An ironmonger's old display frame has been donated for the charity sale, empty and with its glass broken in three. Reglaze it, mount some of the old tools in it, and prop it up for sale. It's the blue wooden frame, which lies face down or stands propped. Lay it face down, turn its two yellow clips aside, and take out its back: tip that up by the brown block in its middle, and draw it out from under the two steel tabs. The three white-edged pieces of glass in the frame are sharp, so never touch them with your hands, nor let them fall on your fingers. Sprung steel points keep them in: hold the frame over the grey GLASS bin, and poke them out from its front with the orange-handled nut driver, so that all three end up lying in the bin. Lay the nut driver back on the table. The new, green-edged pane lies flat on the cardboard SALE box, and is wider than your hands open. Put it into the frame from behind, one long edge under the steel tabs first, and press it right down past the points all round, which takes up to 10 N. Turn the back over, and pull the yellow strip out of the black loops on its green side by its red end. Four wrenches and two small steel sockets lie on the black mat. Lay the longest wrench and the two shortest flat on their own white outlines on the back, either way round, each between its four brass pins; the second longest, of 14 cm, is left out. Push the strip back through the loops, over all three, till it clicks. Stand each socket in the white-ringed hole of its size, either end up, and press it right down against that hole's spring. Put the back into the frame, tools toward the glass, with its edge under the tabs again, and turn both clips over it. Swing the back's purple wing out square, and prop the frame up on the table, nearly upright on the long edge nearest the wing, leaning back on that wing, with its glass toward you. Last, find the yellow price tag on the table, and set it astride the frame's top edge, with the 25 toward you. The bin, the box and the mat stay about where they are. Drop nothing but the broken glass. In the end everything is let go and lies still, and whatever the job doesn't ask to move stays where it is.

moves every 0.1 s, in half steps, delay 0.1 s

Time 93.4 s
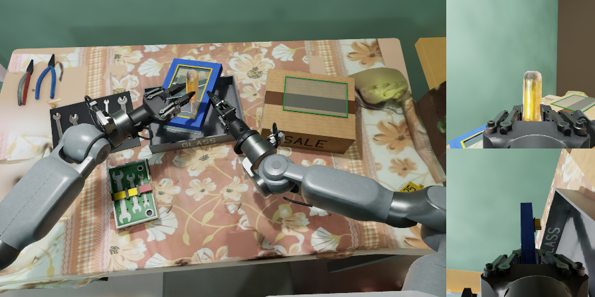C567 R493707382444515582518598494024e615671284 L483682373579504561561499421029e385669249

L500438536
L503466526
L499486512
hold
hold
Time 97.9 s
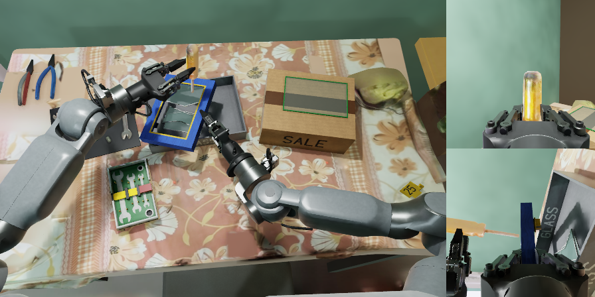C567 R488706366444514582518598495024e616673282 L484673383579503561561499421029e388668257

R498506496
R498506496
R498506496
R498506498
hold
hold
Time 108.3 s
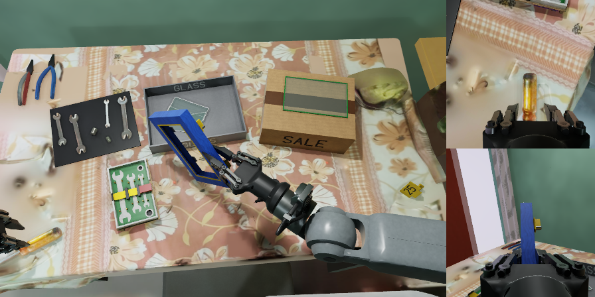C567 R493675326422510561562502579024e641650262 L384713282512599500551494414046e374637194

R498502500582490438490
R500504502578492441490
R500502502574492443490
R500502500568492446490
R500500502563492452490
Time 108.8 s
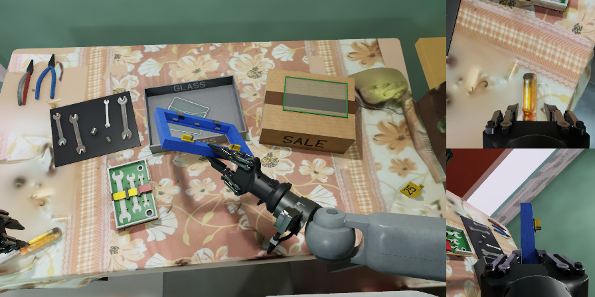C567 R493676325422509561532422553024e641646264 L384713282512599500551494414046e374637194

R498500500554492459490
R498502502548494465490
R500500502526498482490
R500500500506500497490
hold
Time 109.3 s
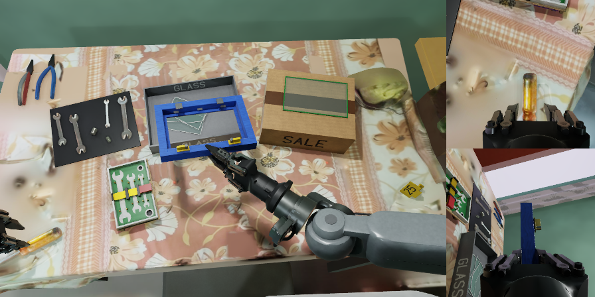C567 R492676325421509561505402520024e640643266 L384713282512599500551494414046e374637194

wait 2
R504518500e500504500
R515564489500498496490e503516492
R527628469501494490490e506530482
R540674438497492488490e507538475
R545692406493488487490e507538473
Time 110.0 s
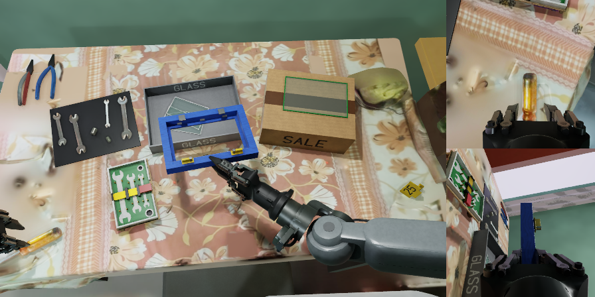C567 R495690321419509558501401516024e640646264 L384713282512599500551494414046e374637194

R541668391491484489490e507532473
R532616417493488491490e506520478
R518554462494496495490e503510488
R507514491
hold
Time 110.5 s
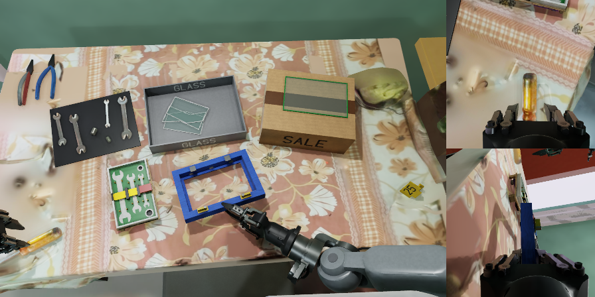C567 R502718303415516550493402520024e642652260 L384713282512599500551494414046e374637194

hold
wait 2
R500506500
R500510500
R500512500
R498510500
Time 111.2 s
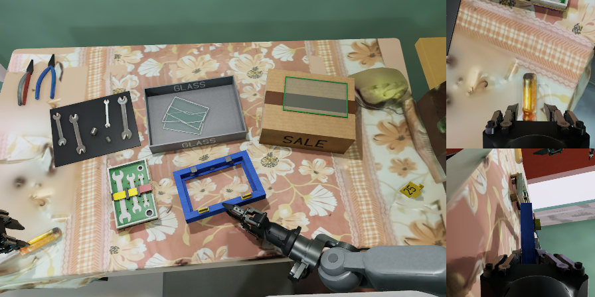C567 R502719303415517550493402520024e642653260 L384713282512599500551494414046e374637194

R498510500
R498512498
R498508498
R498506500
R500502500
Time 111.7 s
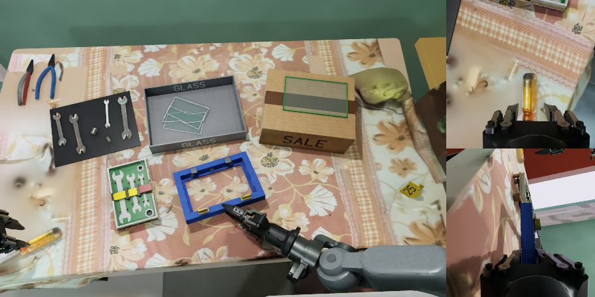C567 R502721303415516550493402520024e641653261 L384713282512599500551494414046e374637194

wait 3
R498506498499500488522
R498512496496498476522
R498514496493496471519
R500508500495498471506
R500506502497498472500
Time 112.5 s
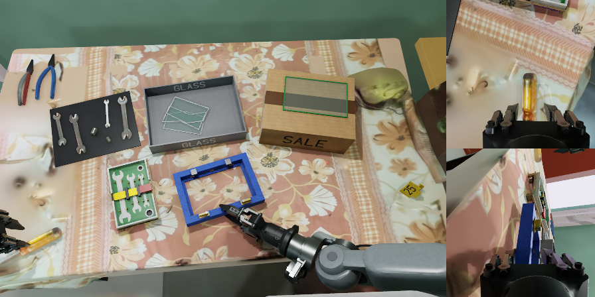C567 R502724302418532548477406524044e642650261 L384713282512599500551494414046e374637194

R498506500495496471500
R500504498496498476500
R498500496498498478500
R505500486497498486500
R512496485499498494500
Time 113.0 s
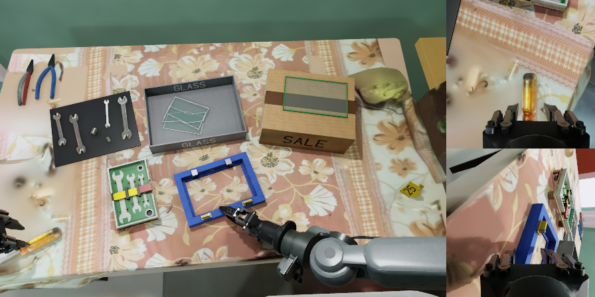C567 R502727301427552545456414527045e641646263 L384713282512599500551494414046e374637194

R522502482
R526508482496500496500
R531466493497500494500
R535424508499502492500
R540400538503502488500
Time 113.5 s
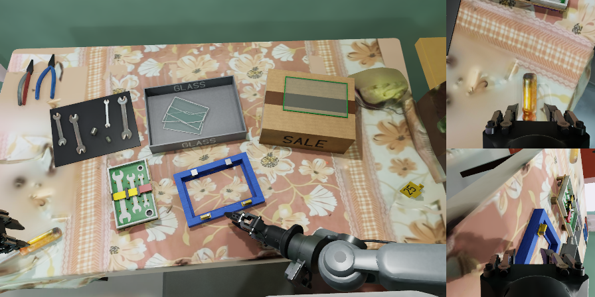C567 R507722297429556542452417528045e645642257 L384713282512599500551494414046e374637194

R545404557504500480500
R529436549505500486500
R509468527506500497500
R504500504
R504504502
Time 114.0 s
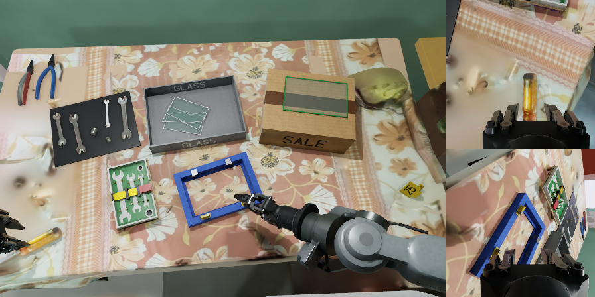C567 R513707304433561543444421526045e649636247 L384713282512599500551494414046e374637194

R504504502
R504504500
R504506500
R502504500
R502504500
R502504500
R502504500
R502504500
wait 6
R516490526501500492506
R529480551501498486506
R531464569506498484500
R531464571506498482500
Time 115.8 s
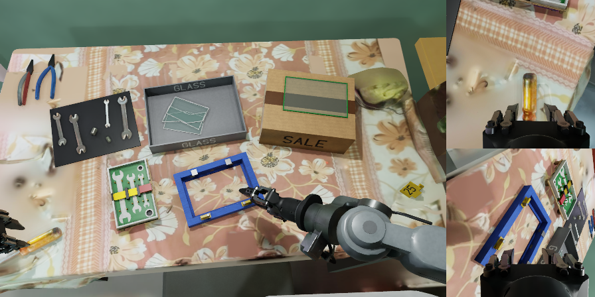C567 R517707309438567541438426527050e648634248 L384713282512599500551494414046e374637194

R529464569504496482500
R529464569504496482500
R529466569504496482500
R529468569504496482500
R530468567506496484500
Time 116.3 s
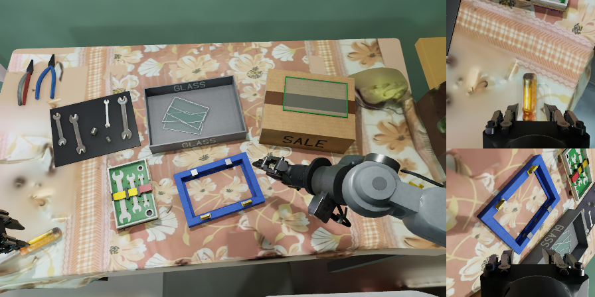C567 R526702325449576540426438524050e646630254 L384713282512599500551494414046e374637194

R530472567504496484500
R534478568502498482500
R532478567504498482500
R530482565504496484500
R532486567502496484500
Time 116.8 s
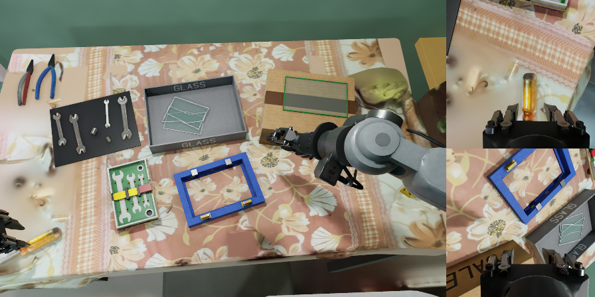C567 R535698340461583540416450521050e642626262 L384713282512599500551494414046e374637194

R534488568502498484500
R534492568504496484500
R534498566504496482500
R536502564502498482500
R532504561500496484500
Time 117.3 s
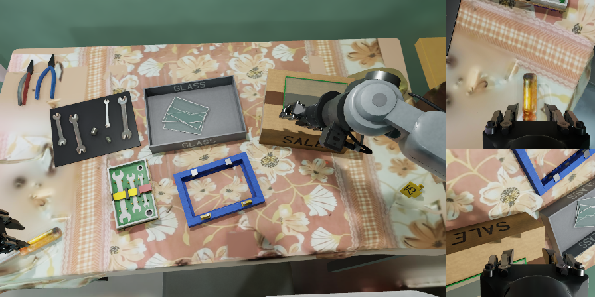C567 R545697356473587540409463518050e637622270 L384713282512599500551494414046e374637194

R536506566502496484500
R536508564502498484500
R536510562500498484500
R536510562500498484500
R536510562502498484500
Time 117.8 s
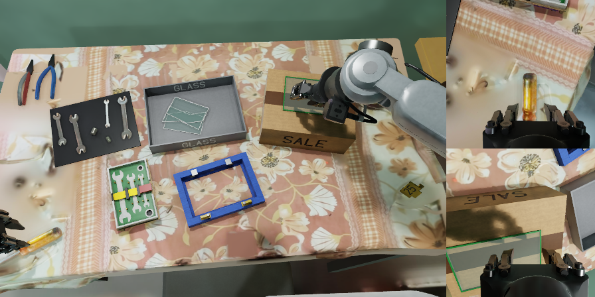C567 R554699372484590540404476516050e630619279 L384713282512599500551494414046e374637194

R534510560502496484500
R532510559500496484500
R531510557499498486500
R516506538501498490500
R513506529501498492500
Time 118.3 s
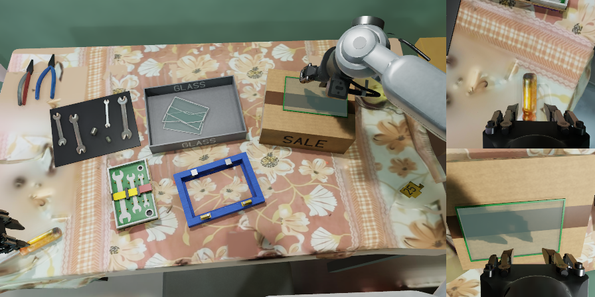C567 R563701386496591541402489514050e623618286 L384713282512599500551494414046e374637194

R513506527499498494500
R515506528499500494500e476484516
R512504523501498494500e479482512
R510500519501498494500
R509498515
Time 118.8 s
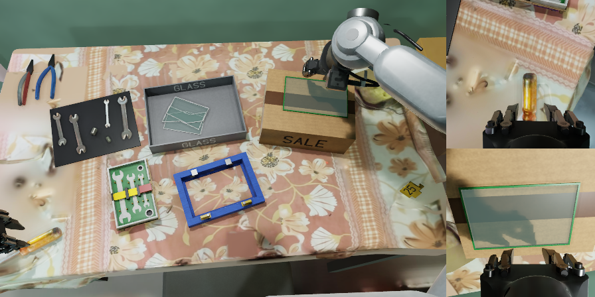C567 R567703393501591540401495513050e618616290 L384713282512599500551494414046e374637194

R505498513500498498500
R503502508500498498500
R503502508e487486507
R503502508500500498500e485482507
R505498511500500496500
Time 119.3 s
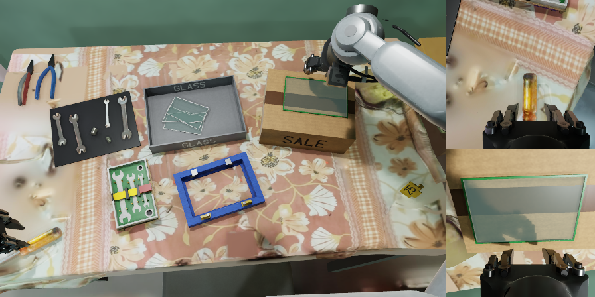C567 R569703395502591541401497512050e616615291 L384713282512599500551494414046e374637194

R501498508
R498498502
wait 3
R498504498
R500508498
R500510500
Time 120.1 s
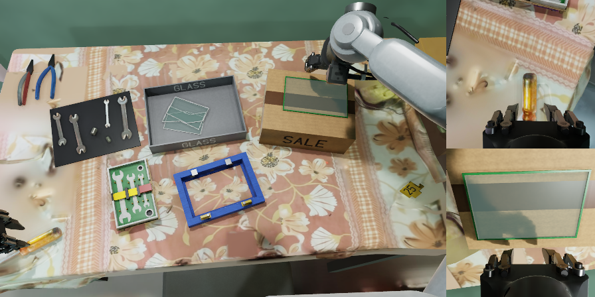C567 R569703397504591541401499512050e615613292 L384713282512599500551494414046e374637194

R502512500
R502510500e494490501
R502510500e494486501
R502508500
R498506500
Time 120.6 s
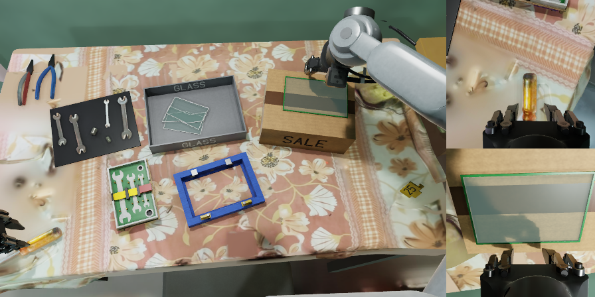C567 R570706396504591541401499512050e614613292 L384713282512599500551494414046e374637194

R498508500
R500512500
R500514498
R500512498e492488501
R500510498e492488501
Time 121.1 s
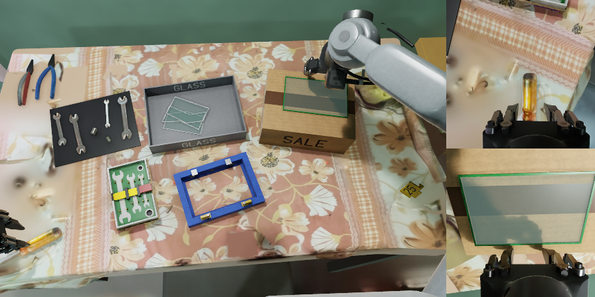C567 R570707397503591541401498512050e614613292 L384713282512599500551494414046e374637194

R500500500500500500500
hold
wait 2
R501500494
R501500490
R501500488498498500500
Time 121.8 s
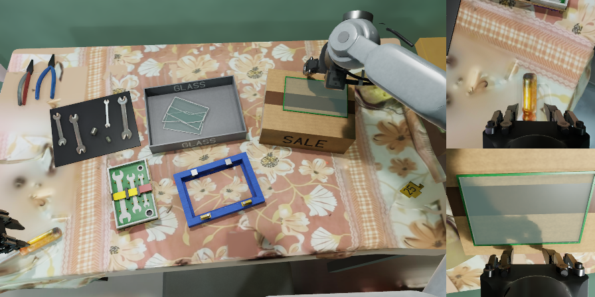C567 R569707396503591542401498512051e613611292 L384713282512599500551494414046e374637194

R503500488
R502500480
R501500472e507482489
R499502466e507478487
R499500466
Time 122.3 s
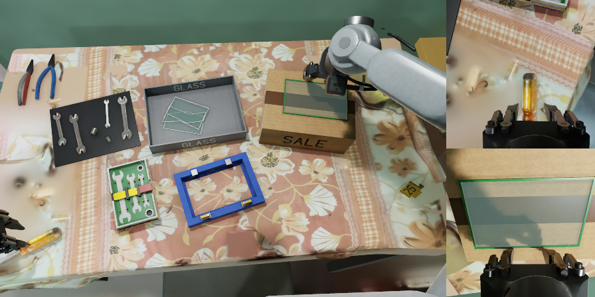C567 R569707392503591541401498511051e615609290 L384713282512599500551494414046e374637194

R497500468
R499500468
R499502468
R499502466
R497502466
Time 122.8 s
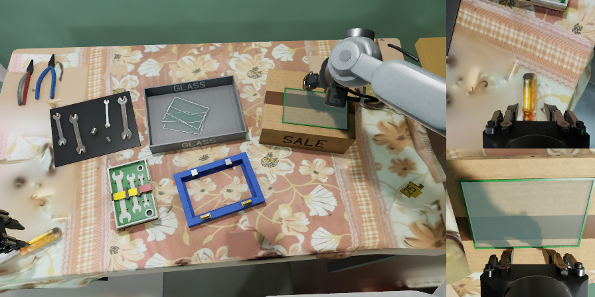C567 R568707384503591541401498511051e618607286 L384713282512599500551494414046e374637194

R497500466
R499500468
R499500468
R499502468
R497502466
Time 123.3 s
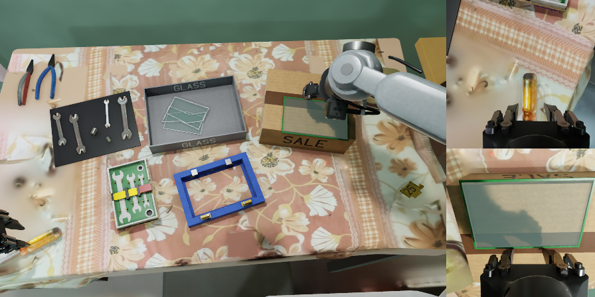C567 R567707377503591541401498511051e622606283 L384713282512599500551494414046e374637194

R500502478e505492492
R501500492e498492498
R504478502
R501458508
R498444502507504513500
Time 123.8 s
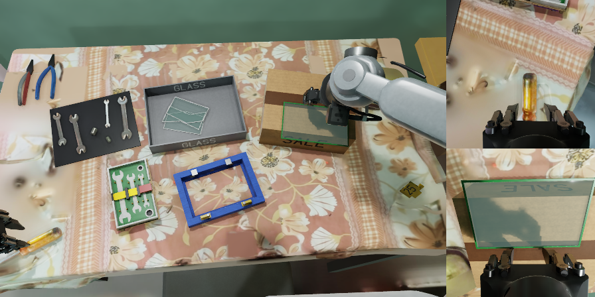C567 R567706373503592540401498511051e624605280 L384713282512599500551494414046e374637194

R493444491513508527500
R498458478513510535500
R503466472513510535500
R503476468515510536500
R504482464514508538500
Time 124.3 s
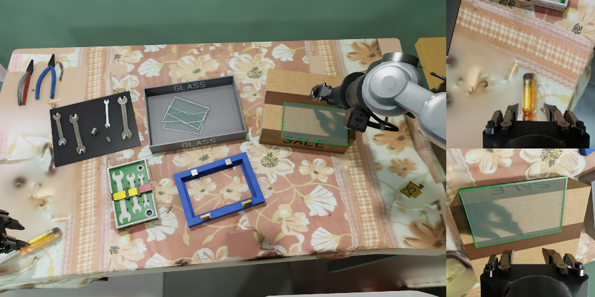C567 R565696369485586549405474516051e636609266 L384713282512599500551494414046e374637194

R506492460512508537500
R510494461513510535500
R508500457513512535500
R506500456512512537500
R507504454510510537500
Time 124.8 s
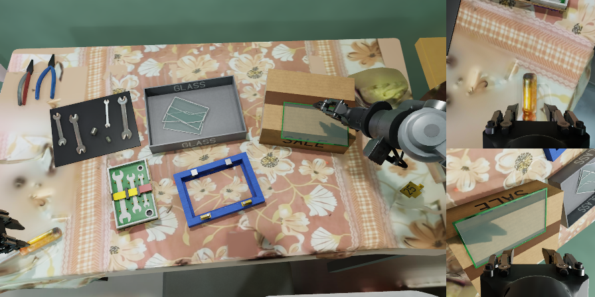C567 R564693360464571561419444517051e649625244 L384713282512599500551494414046e374637194

R510504457511510535500
R510504457511512535500
R510506457511512535500
R510506455511510535500
R510508457511510535500
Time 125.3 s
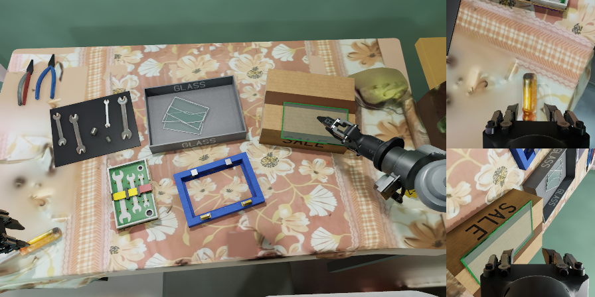C567 R564693350449550570441420514051e651642220 L384713282512599500551494414046e374637194

R510510459511510535500
R510514461511512535500
R509522467511512535500
R507530471509510535500
R508544483507510533500e503496506
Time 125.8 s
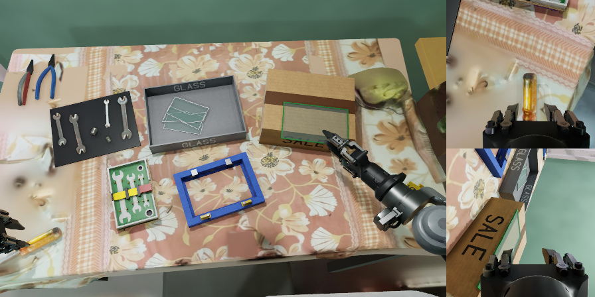C567 R564693341443523579470405507051e648651203 L384713282512599500551494414046e374637194

R507548493507508527500e511488535
R501548494504504519500
R500534500503502514500
R500524504503502512500
R500520504503502508500
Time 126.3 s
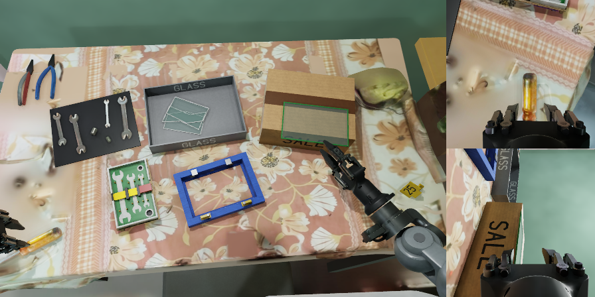C567 R565702340444507583491400502051e649651208 L384713282512599500551494414046e374637194

R500516504503502506500
R502510504503502506500
R504508504503502506500
R502508502503502506500
R502508502503502506500e482548474
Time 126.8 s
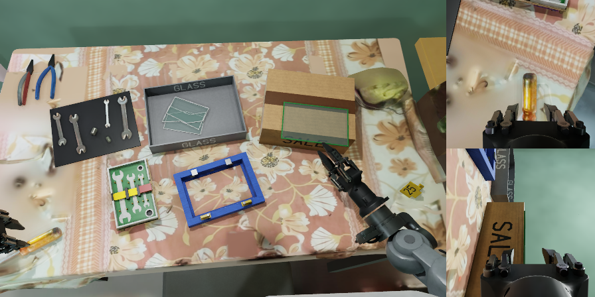C567 R565705340445501584497400500051e648655211 L384713282512599500551494414046e374637194

R502506502503502506500e479550468
R506502505
R504500504
hold
hold
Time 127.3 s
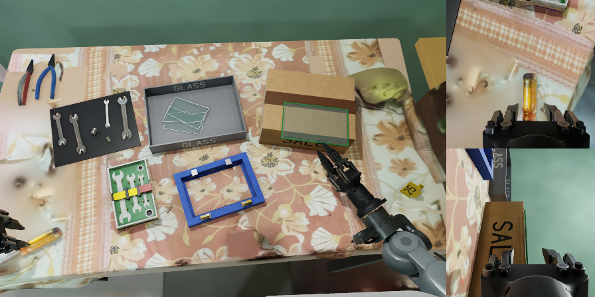C567 R565706340446498584501400498051e646662207 L384713282512599500551494414046e374637194

hold
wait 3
R493500509500500500470
R488500519500500500470
R486498521500500500478
R490498517500500500494e476550482
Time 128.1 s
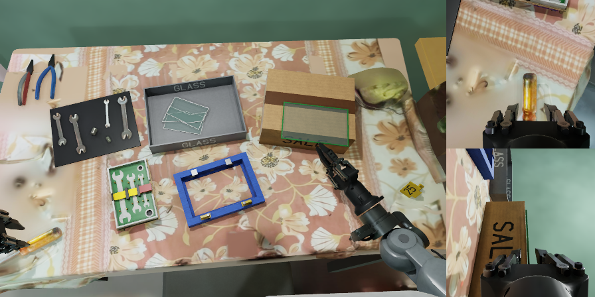C567 R564707342446499584500400499024e645665208 L384713282512599500551494414046e374637194

R493498513e471554473
R500492516
R499492514
R495496510e479532488
R495500510e475538484
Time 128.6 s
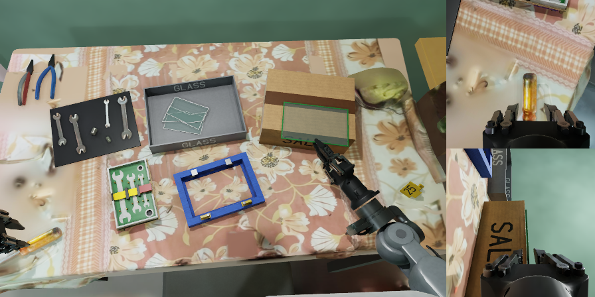C567 R562707345446499584500400499021e641673205 L384713282512599500551494414046e374637194

R499494512
R501494508
R502496504e492510495
Re494508495
R504496502
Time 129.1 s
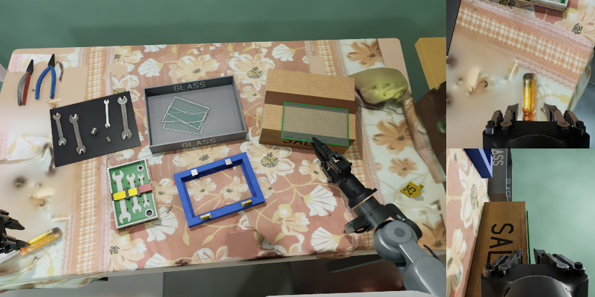C567 R561707347446499584500400499021e637678203 L384713282512599500551494414046e374637194

hold
hold
R502498500502502500479
R502498500502502500479
R500500500500502500488
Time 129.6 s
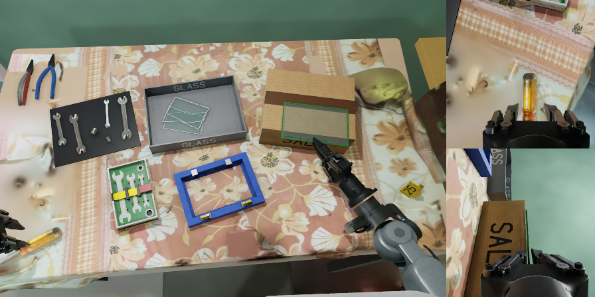C567 R561707347446499584500400498008e637678203 L384713282512599500551494414046e374637194

hold
hold
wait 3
R500492500
R500484500
R498458482
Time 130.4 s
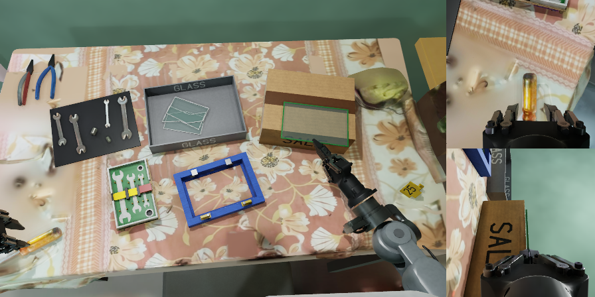C567 R561706347447499585501400499003e637678202 L384713282512599500551494414046e374637194

R496432463e512460461
R468448453498492500498e509464469
R448478455494488499498
R440494460492486501498
R439490462494486501498
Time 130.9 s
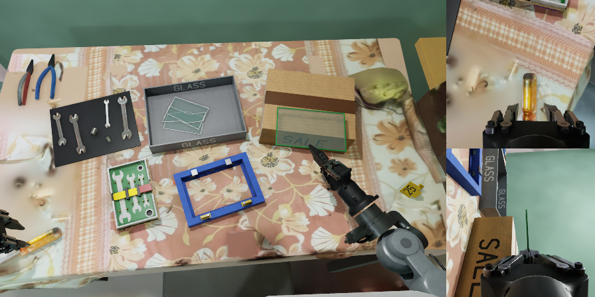C567 R555698338443502582501400503003e639672197 L384713282512599500551494414046e374637194

R436490459494486501498
R438492460492486501498
R438492460492486501498e515480514
R436492458494486501498
R436494459494486501498
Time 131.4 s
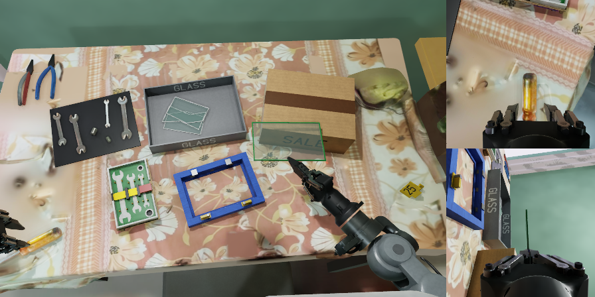C567 R540697328434507575501400510003e641669198 L384713282512599500551494414046e374637194

R437498462492486501498
R437500462492486501498
R439500464494486501498
R439508466494486501498
R439518466492484501498
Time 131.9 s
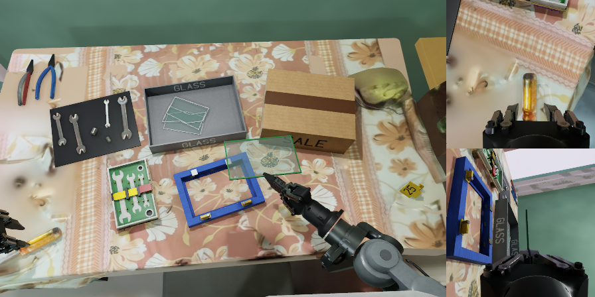C567 R525699318426512566501402518003e641670201 L384713282512599500551494414046e374637194

R441520468492486501498e469554491
R446524475494488501498e456570480
R450526481493490505498
R454530481494490503498
R469518489498492502498e458550480
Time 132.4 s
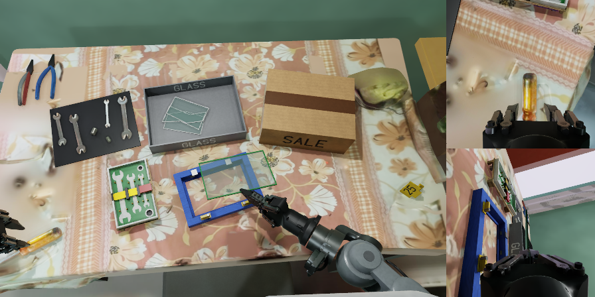C567 R511707310419516556498403526003e635680201 L384713282512599500551494414046e374637194

R475512491498494502498e449554469
R482510500498498504498
R480512496498496504498
R480514494e456538480
R484512494498496500498e447542469
